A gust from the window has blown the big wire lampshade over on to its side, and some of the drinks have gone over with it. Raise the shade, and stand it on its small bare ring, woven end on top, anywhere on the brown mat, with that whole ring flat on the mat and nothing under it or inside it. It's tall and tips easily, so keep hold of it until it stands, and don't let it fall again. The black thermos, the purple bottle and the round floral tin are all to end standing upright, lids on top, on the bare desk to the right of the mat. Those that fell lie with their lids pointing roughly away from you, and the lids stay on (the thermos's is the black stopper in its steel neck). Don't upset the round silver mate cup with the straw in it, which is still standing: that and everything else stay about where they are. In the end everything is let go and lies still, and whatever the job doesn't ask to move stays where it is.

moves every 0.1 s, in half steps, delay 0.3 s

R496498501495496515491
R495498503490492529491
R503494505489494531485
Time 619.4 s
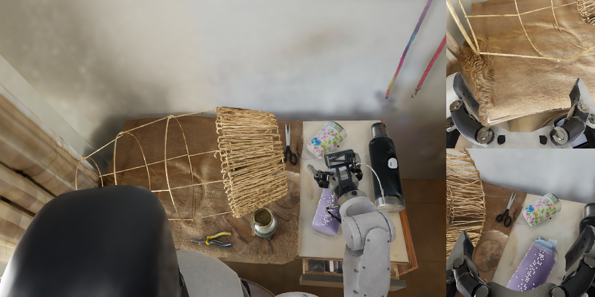C559 R547717360486530594599499515127e543732231 L371739324534529589594495466126e372695196

R501492506489494531490
R499492506491492533485
R501494506491492533490
R503496505489494531486
R501494506489494531490
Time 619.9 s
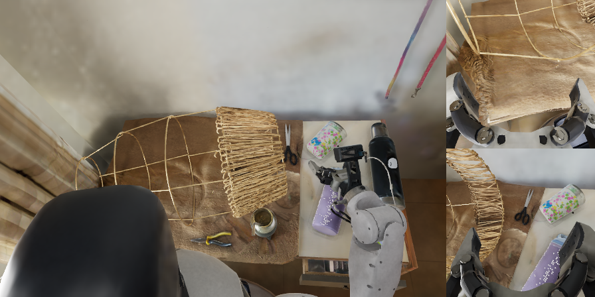C559 R544716360470533590594527521107e545732236 L371739324534529589594495466126e372695196

R497492507489492533486
R497494507489492533491
R496494507489492533487
R494494508489492533491
R492492510489492533489e520488516
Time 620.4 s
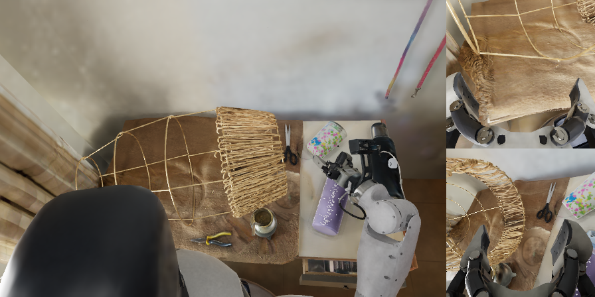C559 R543715361454530584579557523086e548731243 L371739324534529589594495466126e372695196

R490492511487492534493e521486511
R488494511487492532491
R486492511489492533494
R485488514489492533493
R483488514487492534495e510492516
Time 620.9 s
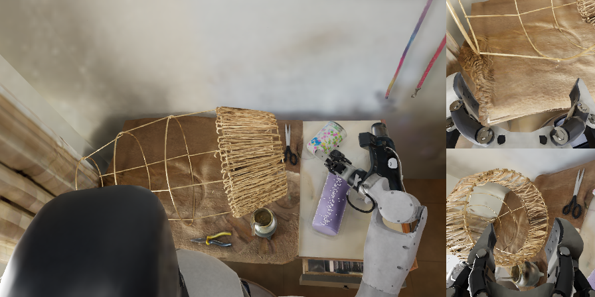C559 R540713363439521577555581521069e550730247 L371739324534529589594495466126e372695196

R479484517490492535495e511490514
R479488517489494533500
R478486520487494534500
R476480520489494533500
R473478523489494533500
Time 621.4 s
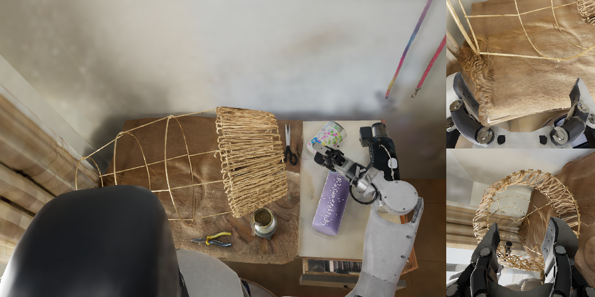C559 R535709366429507570525596515059e551729253 L371739324534529589594495466126e372695196

R471478523490492535500e489502523
R474480521491494533500e490502521
R477488518490494527500
R481488515493496522500
R484488512495498515500
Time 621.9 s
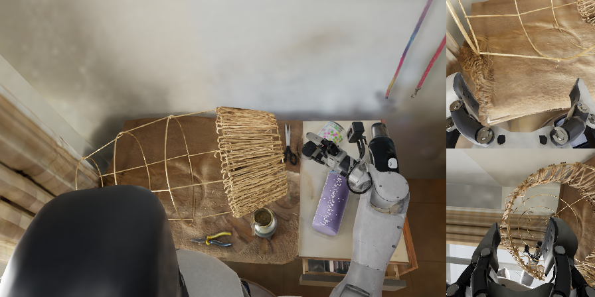C559 R529704371425491566492600505058e547731259 L371739324534529589594495466126e372695196

R488490509496498511500
R487490507496498511500
R487490507496498511500
R487492507496498511500
R489490507498498511500
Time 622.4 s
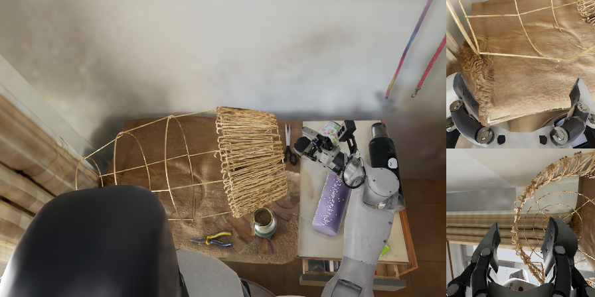C559 R525701374426483564476597499058e543732262 L371739324534529589594495466126e372695196

R493494504499498506500
R497498503
hold
hold
hold
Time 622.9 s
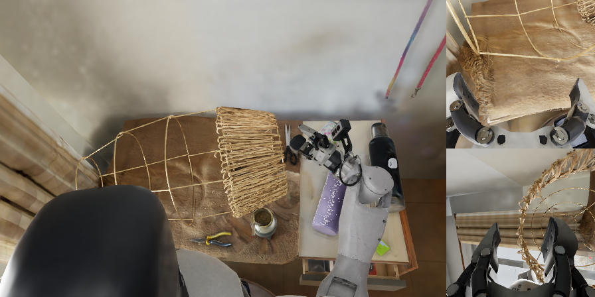C559 R522700375426478564469595496058e541733263 L371739324534529589594495466126e372695196

R479494499
R458488496
R447486492
R453490493
R472494494
R476496495
R475496498
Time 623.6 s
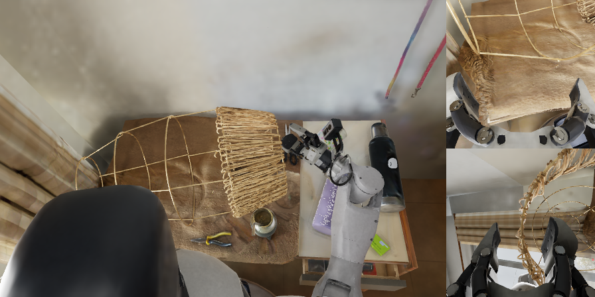C559 R515697374426478564469595497058e538735263 L371739324534529589594495466126e372695196

R472496496
R485498495
R487500497
R487500499
R485498497
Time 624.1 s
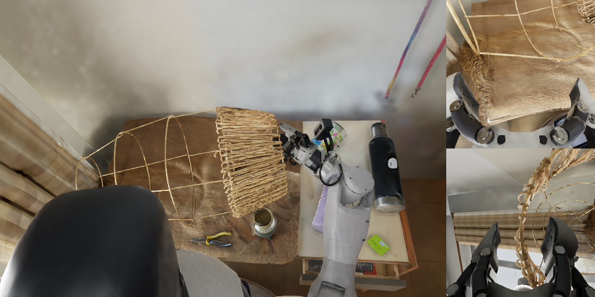C559 R509695374426478563469595497058e535736262 L371739324534529589594495466126e372695196

R485498497
R485498497
R487500497
R493502497498500500460
R498502499498500500460
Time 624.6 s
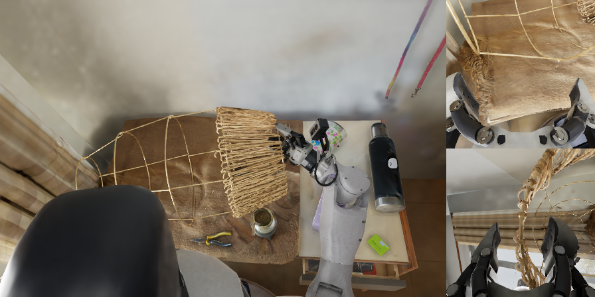C559 R506694373426478564469595497058e533737262 L371739324534529589594495466126e372695196

R500502500500502500460
R500502500500502500475
R500502498500500500489
hold
hold
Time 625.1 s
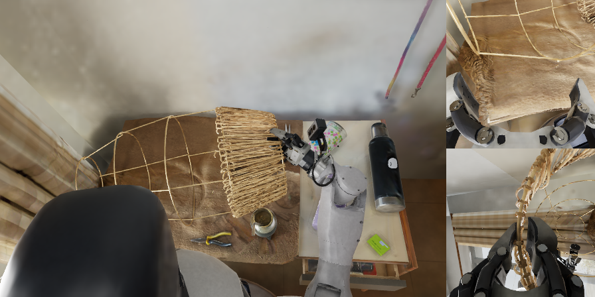C559 R504694373426478564468595496007e533737262 L371739324534529589594495466126e372695196

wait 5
R489476513496500491497
R478452528493500479497
R470428530496500472497
R470418528499500469497
R475400516505500468497
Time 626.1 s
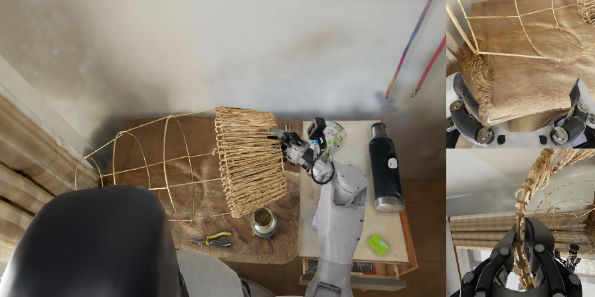C559 R503693375426484565473596493003e534736264 L371739324534529589594495466126e372695196

R481384507509500467497
R482374500511500467497
R481372496513498466497e560398570
R480372494513494468497e578374553
R485376495512494471497
